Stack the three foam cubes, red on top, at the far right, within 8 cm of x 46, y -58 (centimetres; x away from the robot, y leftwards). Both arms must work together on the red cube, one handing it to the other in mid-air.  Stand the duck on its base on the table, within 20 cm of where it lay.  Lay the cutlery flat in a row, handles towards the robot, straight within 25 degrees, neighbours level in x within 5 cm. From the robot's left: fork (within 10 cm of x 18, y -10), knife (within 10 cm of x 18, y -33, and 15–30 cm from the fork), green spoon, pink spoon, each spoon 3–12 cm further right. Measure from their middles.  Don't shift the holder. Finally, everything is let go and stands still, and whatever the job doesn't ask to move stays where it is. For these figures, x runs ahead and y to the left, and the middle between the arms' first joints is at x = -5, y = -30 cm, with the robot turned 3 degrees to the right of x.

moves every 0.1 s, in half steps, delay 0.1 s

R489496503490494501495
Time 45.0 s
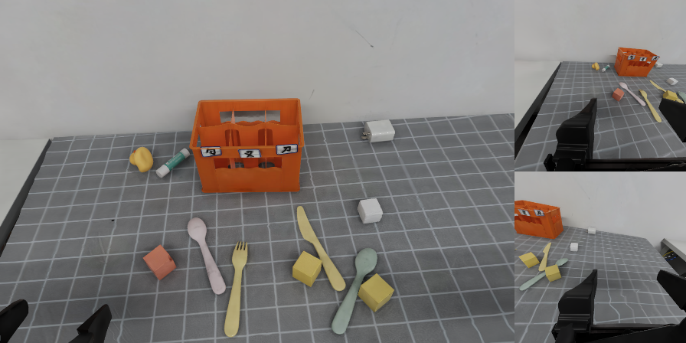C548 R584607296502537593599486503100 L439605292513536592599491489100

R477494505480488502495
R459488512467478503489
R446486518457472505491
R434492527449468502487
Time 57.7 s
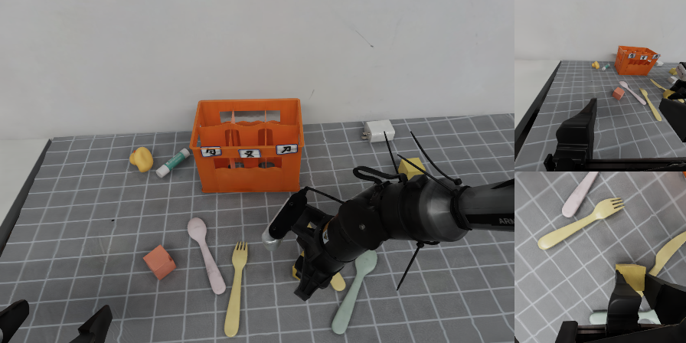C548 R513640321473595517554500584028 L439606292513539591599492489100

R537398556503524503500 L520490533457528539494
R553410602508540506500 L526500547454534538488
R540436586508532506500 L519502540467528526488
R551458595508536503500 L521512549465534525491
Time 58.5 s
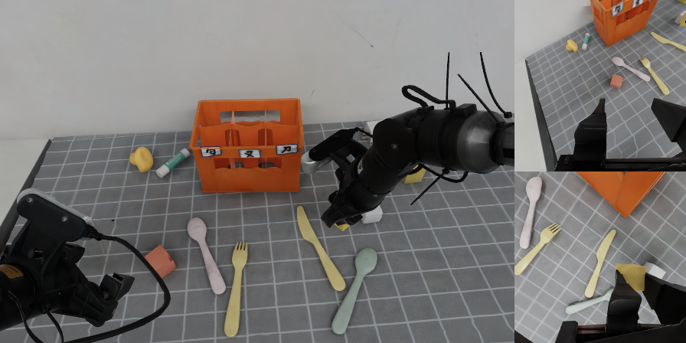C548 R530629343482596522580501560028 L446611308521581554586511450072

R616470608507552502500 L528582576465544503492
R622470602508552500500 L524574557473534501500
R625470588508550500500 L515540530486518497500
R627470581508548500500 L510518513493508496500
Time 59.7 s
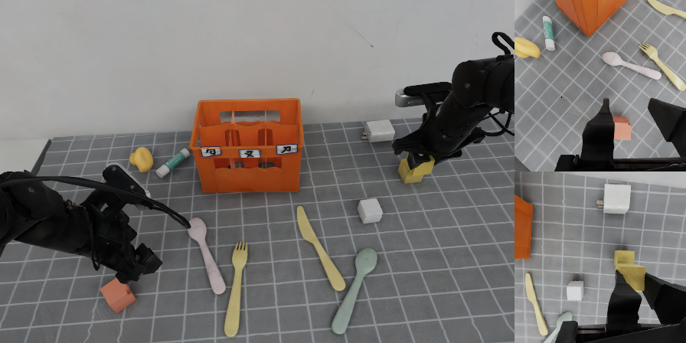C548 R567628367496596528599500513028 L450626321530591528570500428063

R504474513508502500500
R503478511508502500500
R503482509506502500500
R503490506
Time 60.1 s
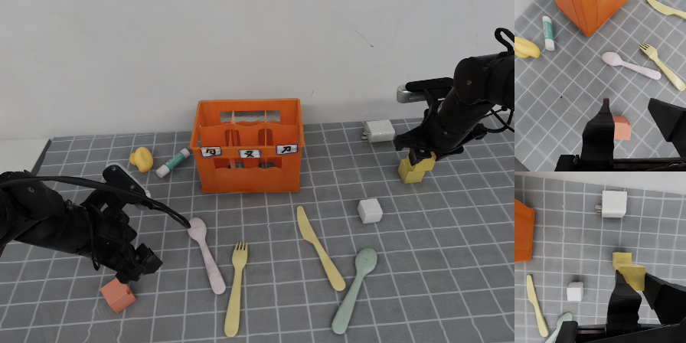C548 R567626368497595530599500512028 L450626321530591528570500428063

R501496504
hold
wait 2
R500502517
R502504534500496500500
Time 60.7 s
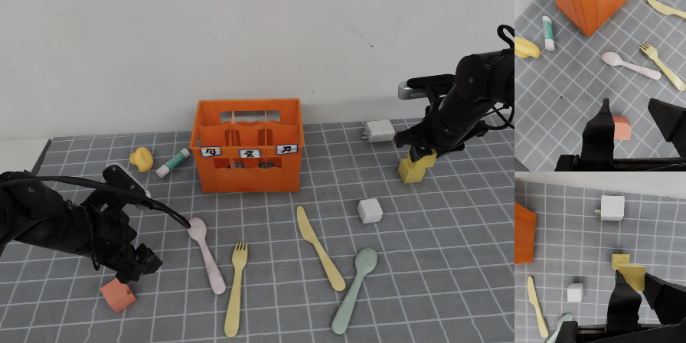C548 R568625369497595532599500512028 L450626321530591528570500428063

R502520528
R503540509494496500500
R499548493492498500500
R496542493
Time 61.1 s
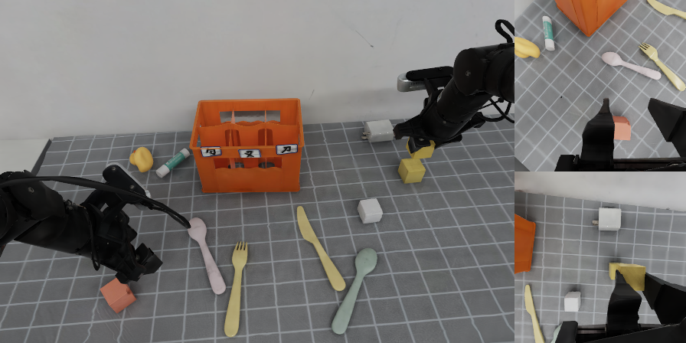C548 R568625375497594534599499513028 L450626321530591528570500428063

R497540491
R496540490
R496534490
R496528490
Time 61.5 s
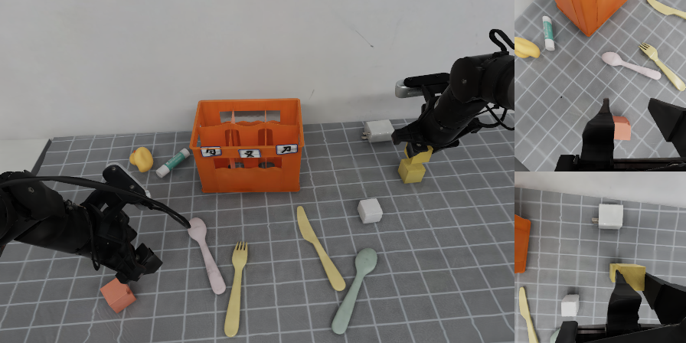C548 R568628375497594534599499513028 L450626321530591528570500428063

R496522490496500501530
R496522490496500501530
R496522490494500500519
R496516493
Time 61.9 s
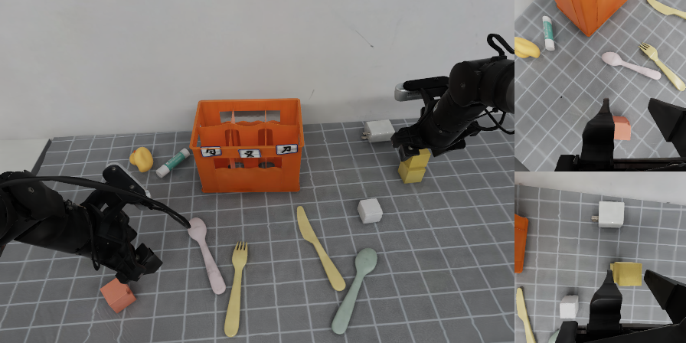C548 R568630374497594534599499513056 L450626321530591528570500428063

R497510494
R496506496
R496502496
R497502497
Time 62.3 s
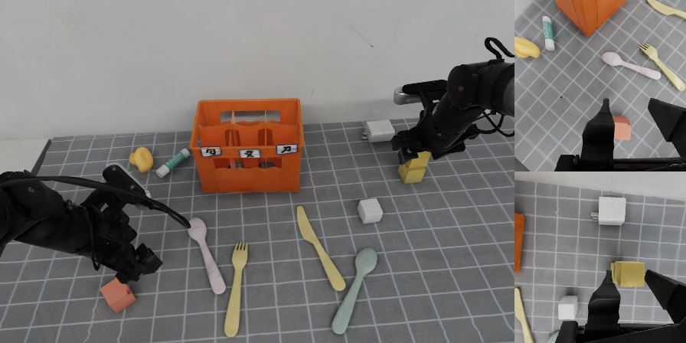C548 R568631374497595532599499513057 L450626321530591528570500428063

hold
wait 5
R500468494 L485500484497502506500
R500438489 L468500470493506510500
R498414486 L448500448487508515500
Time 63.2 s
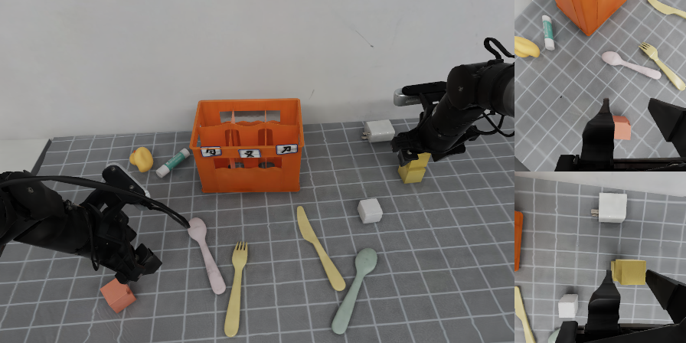C548 R569631372497595530599499513057 L449626321529592527569499428063

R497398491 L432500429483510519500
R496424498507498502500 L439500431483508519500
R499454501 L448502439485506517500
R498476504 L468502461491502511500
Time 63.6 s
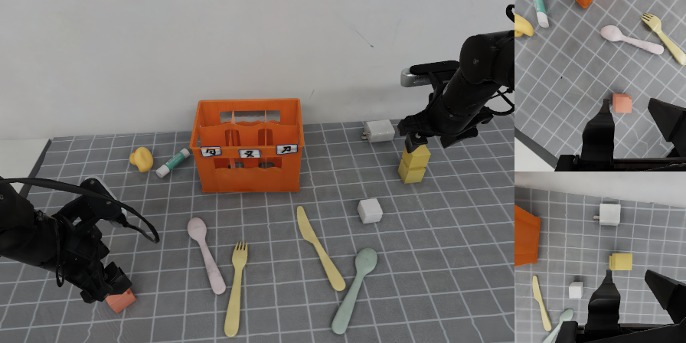C548 R568620371497595530599499512057 L440626312522596519566500425063

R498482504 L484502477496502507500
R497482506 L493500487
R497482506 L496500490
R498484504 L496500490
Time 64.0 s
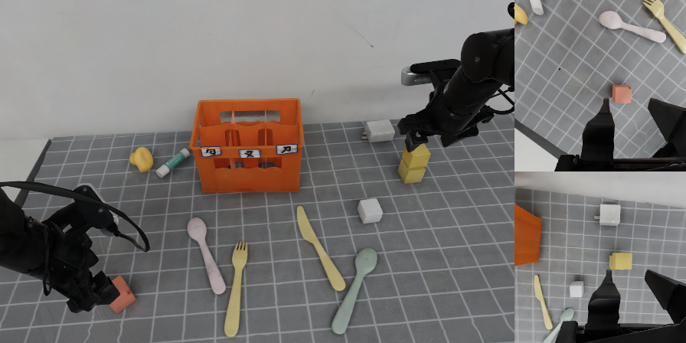C548 R568619371497595530599499513057 L437626309519597516566500425063

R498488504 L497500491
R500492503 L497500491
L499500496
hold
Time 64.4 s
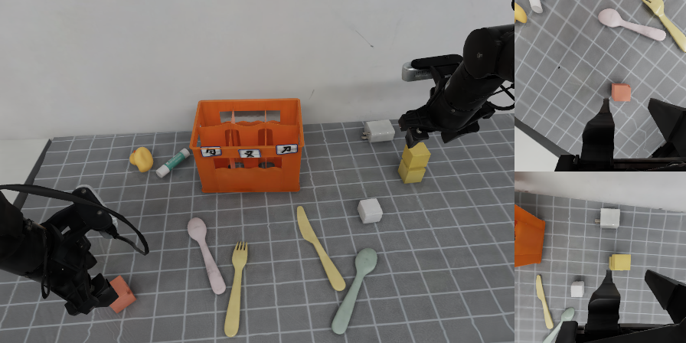C548 R568617371497595532599499513057 L437626308519597516565500424063

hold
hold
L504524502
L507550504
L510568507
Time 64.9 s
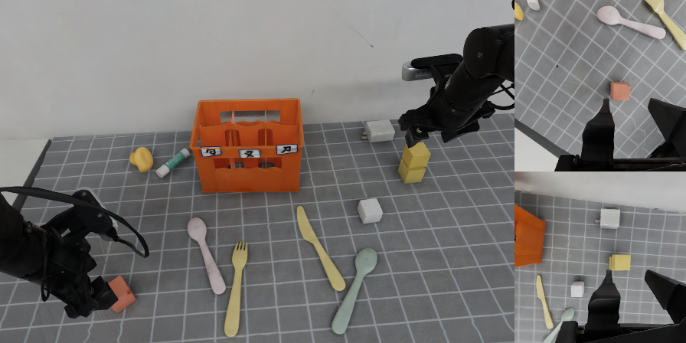C548 R568617371497595532599499513057 L437628307518597515566499425063

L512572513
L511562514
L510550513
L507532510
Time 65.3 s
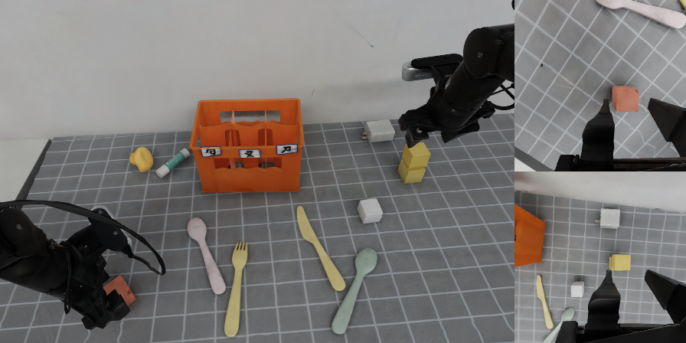C548 R568617371497595532599499513057 L438638308518597515565499424063

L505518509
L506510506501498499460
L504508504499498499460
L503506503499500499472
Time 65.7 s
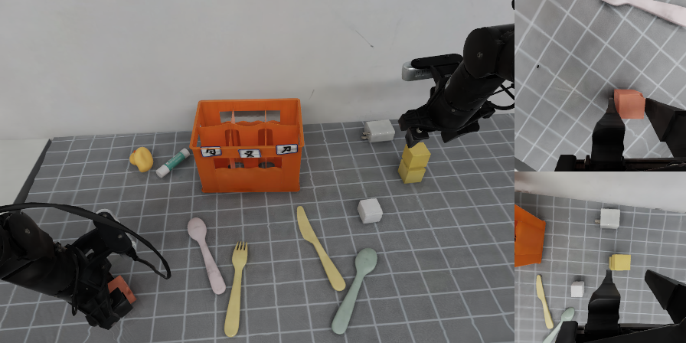C548 R568617371497595532599499513057 L439640309519597516566500425039

L503506503499500499490
L503504503500500500492
L501502504500500500492
L501502504500500500492
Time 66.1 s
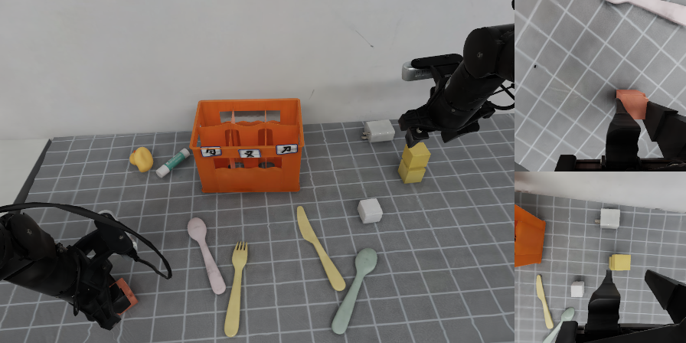C548 R568617371497595532599499513057 L439641309519597515566499425028

hold
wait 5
R485484484497510514500 L499474499500500500504
R468466470495520527500 L496446496
R446440446492534546500 L511406506502496493500
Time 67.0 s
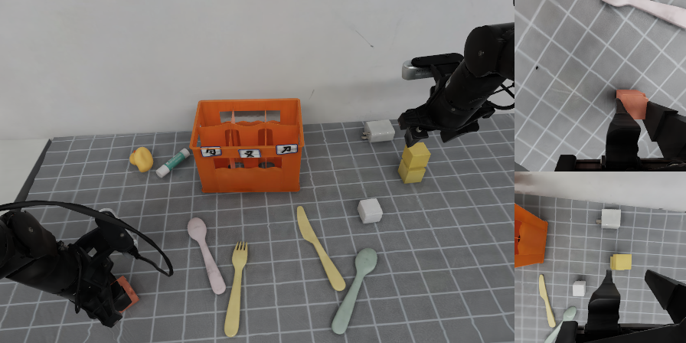C548 R566615370494595532599503512057 L439640310519597515566499425028

R432426429486544560500 L527378513505496487500
R424418418481548570500 L557376531508492476500
R423414416480550574500 L581384542508490468500
R424414418476550576500 L598390548508490462500
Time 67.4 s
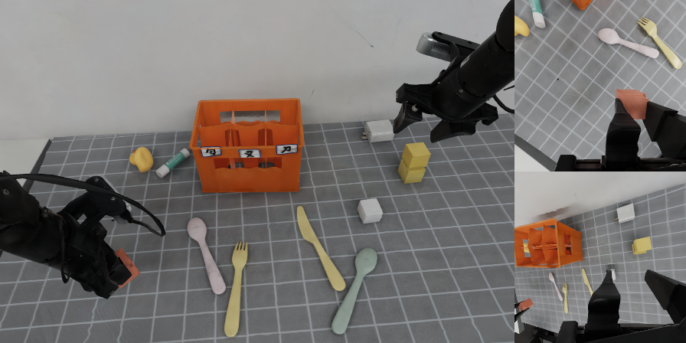C548 R555601360471590531593534489057 L445623314526595518568495427028

R424412418474548577500 L606390548507488458500
R427412420471544577500 L611390544507490455500
R431412422471542577500 L612390540505492453500
R435410423470538578500 L615392534504494452500
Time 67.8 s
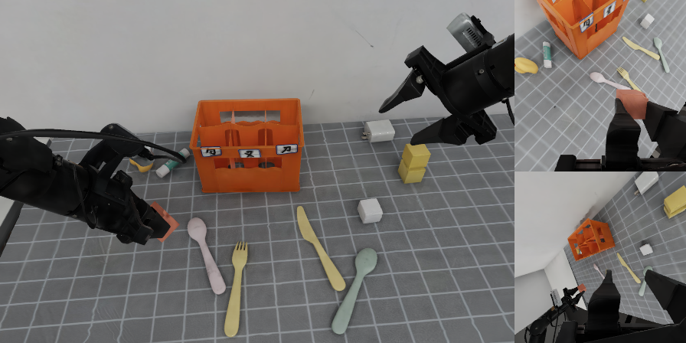C548 R541585346443575533565566461057 L462607323545586525570483430028

R442410425468536577500 L615394528501496452500
R449408427467532578500 L615392523498498449500
R456408428468530580500 L617390518498500449500
R466412433468524577505 L617388510498502446500
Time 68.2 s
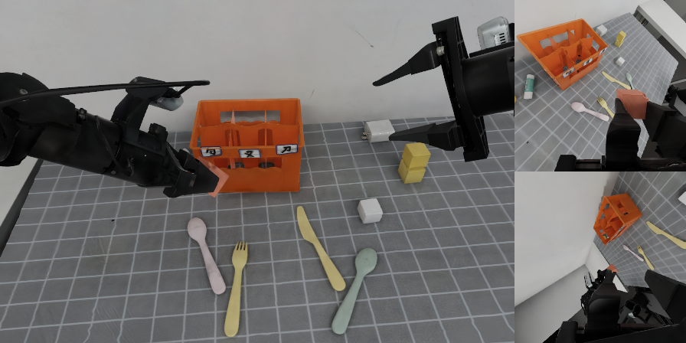C548 R531569334422551537523577441057 L481591330565571527565466432028

R476414437468520574505 L616386503497504445500
R484428449473516562500 L612382496496508443500
R491442459478512552500 L609378490496510440500
R496470476484508532500 L602378480494512442500
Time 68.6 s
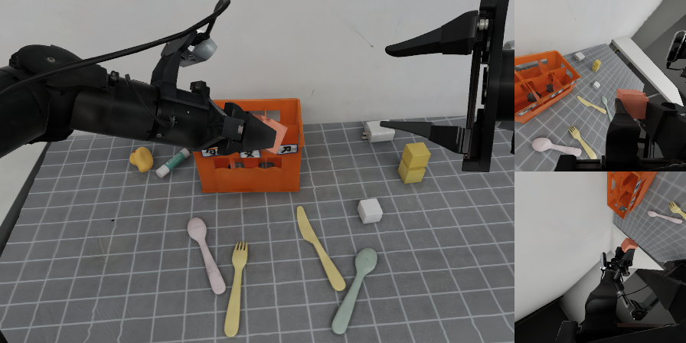C548 R526554323412524541487570430062 L500575332584549525551447432028

R500490492490504518500 L595378473494514442500
R503504500493502507500 L576394472497514450500
R503508503494500503500 L559408472498512460500
R503508503 L532438478501508475500
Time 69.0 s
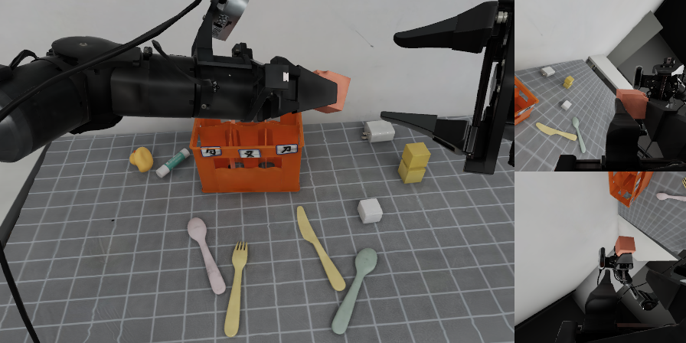C548 R526550321411517543478566428062 L516559330595523519530432433028

R501508501 L512460483503506486500
R501508501 L500476489504504493500
R501508501 L499482490504504496500
R501506501 L497482489503504497500
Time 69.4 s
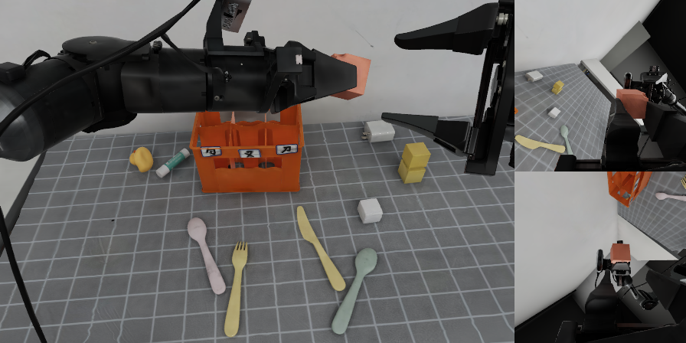C548 R526550321411517542478565428062 L519555329597517518524430433028

R500504503 L497482489504504499500
L497484491
L496486493
L496490496
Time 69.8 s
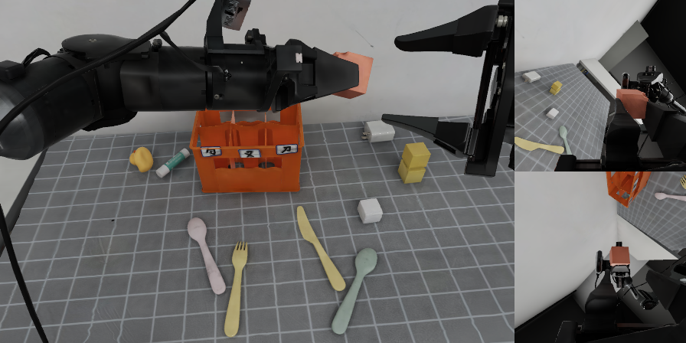C548 R526551321411517542478565427062 L519554328597516516523430432028

L497492497
L497494497
hold
hold
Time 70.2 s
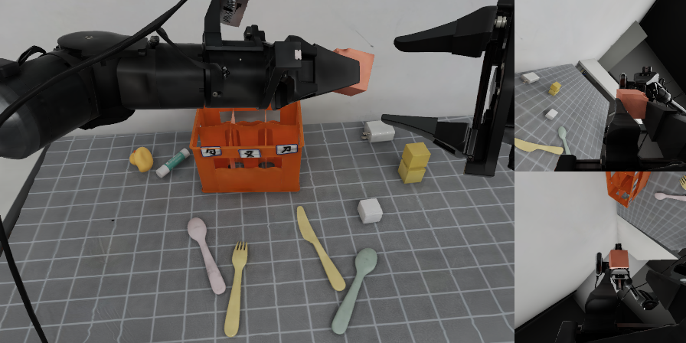C548 R526551321411517542478565427062 L519553327598515516522430432028

hold
hold
R483504514
R464508526
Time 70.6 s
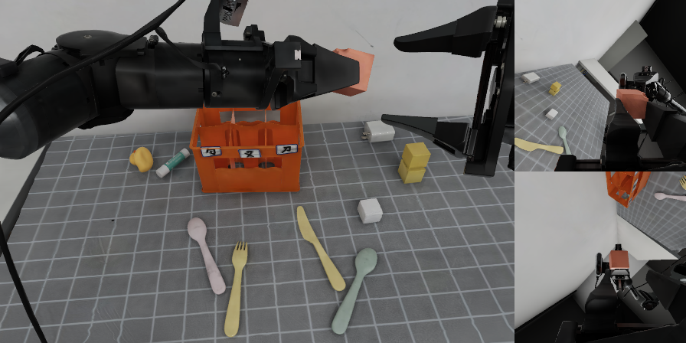C548 R526551321411517542478564427062 L519553327598516516522431432028

R455508534
R455504537504504499500
R461500532506504500500
R465496525506504500500
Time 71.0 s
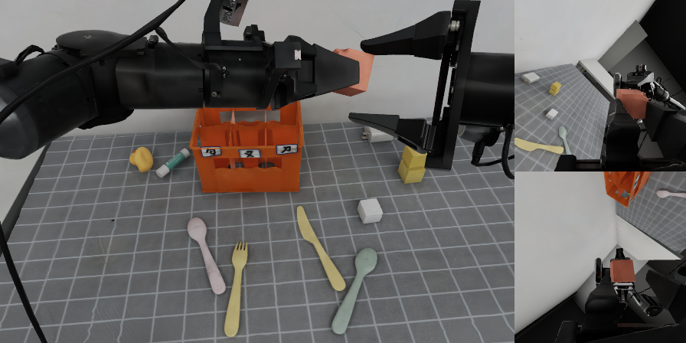C548 R519554326411518541478563425062 L519553327597516516522431432028

R480494516506504500500
R490492510506502497500
R497492506506502497460
R498492504504502499460
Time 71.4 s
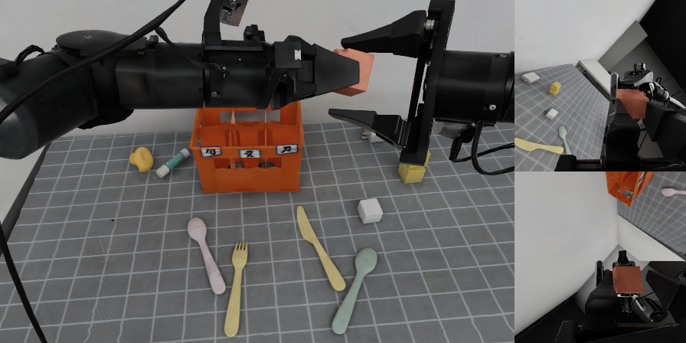C548 R515554328411517542477563426054 L519553327597516516522431432028

R500494503504502499473
R497496500504500499492
R499498499504500499492
R499498499503500497492
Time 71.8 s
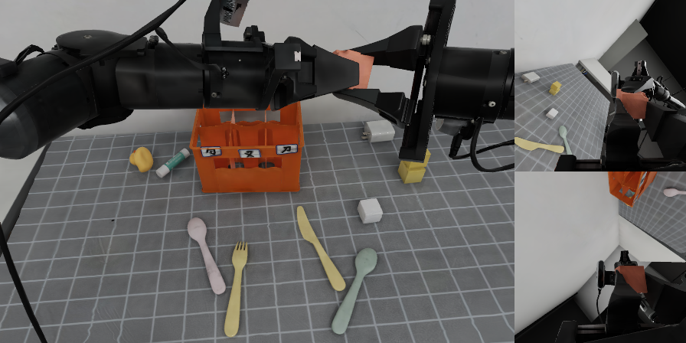C548 R516554329411517543476564427028 L519553327597516516522431431028

hold
hold
hold
hold
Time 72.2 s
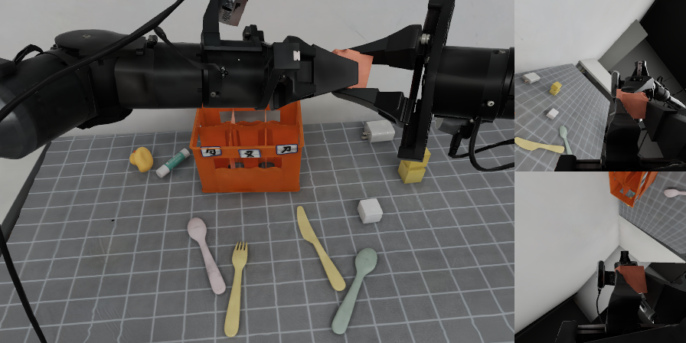C548 R515554329412517543477564427028 L519553327597516516522431431028

R500498500500500500504 L500502503499500499540
L500502503499500499540
L501502501499500499529
L500502500500500500510
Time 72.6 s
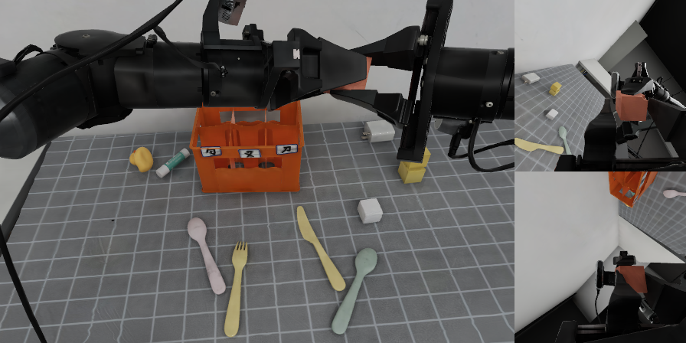C548 R515554328411518543477565427028 L519553327598515516522431432064

L500504500
L500504500
L500504500
hold
L470502498
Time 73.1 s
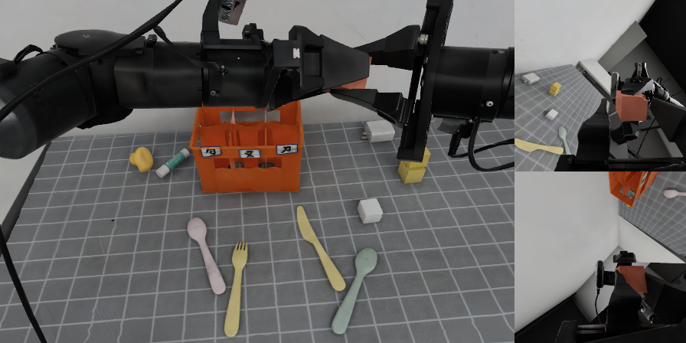C548 R515554328411518543477565427028 L519553327598515516522431431069

L441498493
R523510501503498497500 L417518523474492505500
R547522503503498494500 L411540552450486509500
R558550517509498469500 L416570580428478511500
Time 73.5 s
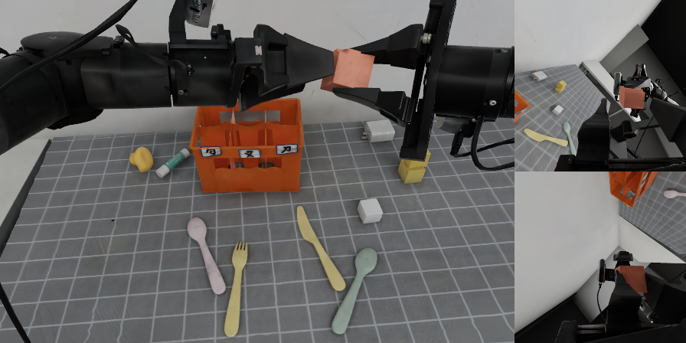C548 R517554329412517543477565427028 L509554330597517519525426437069

R554574528515496447500 L423588599416472514500
R550586541520492431500 L424600603413466513500
R550592549522490424500 L421602600415464512500
R557594554525488421500 L413602594418460509505
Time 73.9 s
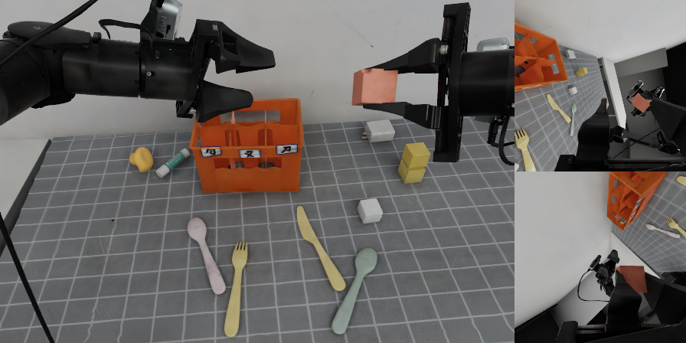C548 R526563334418536543498574433028 L495568347591532526537409481069

R564594555526486420500 L407602588419458508505
R572592558529484420500 L399602580421454507500
R576592560529480420500 L394602574423452507500
R581590561529476420500 L389602567428448505500
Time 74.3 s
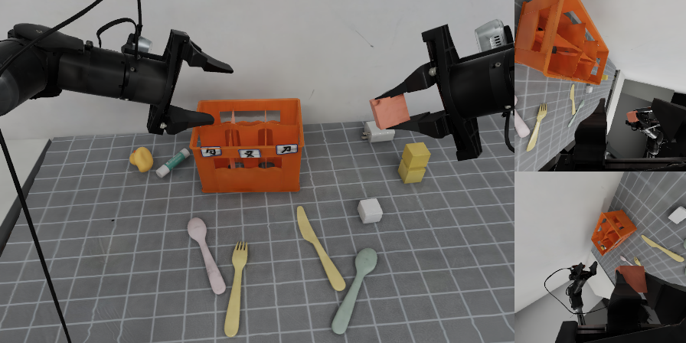C548 R536577342435562543536576445028 L479584362582548530538414532074

R583590561529472420500 L387604561429446504500
R586590564529466420500 L381604552432444504500
R586588567529464420500 L377602548432440504500
R583586570529458420500 L375602539435438504505
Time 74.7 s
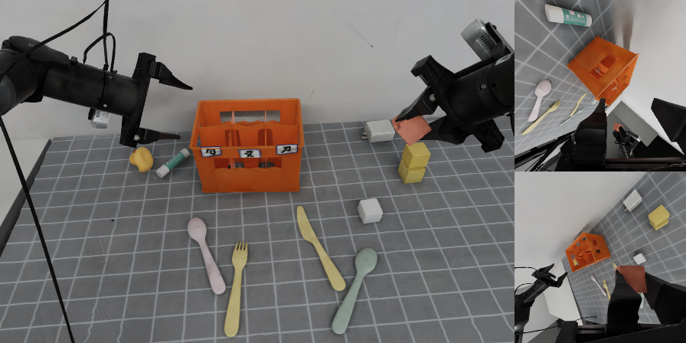C548 R549591351458579545573559465028 L461601373571562533522435573074

R582586571532456420500 L372602534436438503505
R573582571529454423500 L376598524443438501500
R568578568527454427500 L379594515446440502500
R552570555518458438500 L397580507455448502500
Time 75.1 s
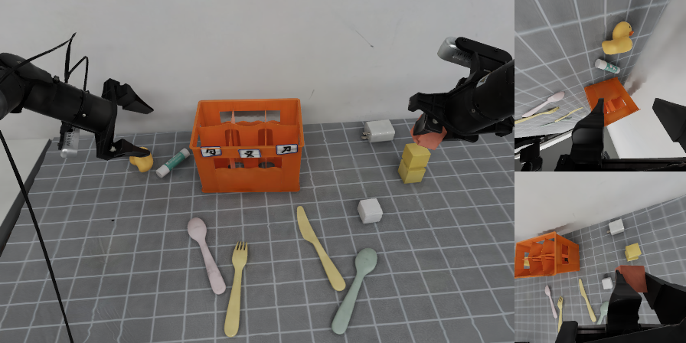C548 R562604362481584551596526492028 L440617378559574534492464593078

R540558545515464449500 L409566506463456502500
R522538526509476469500 L446540502477474502500
R510520513506488483500 L475520499489488503500
R503512503502494493500 L492508497494498503500
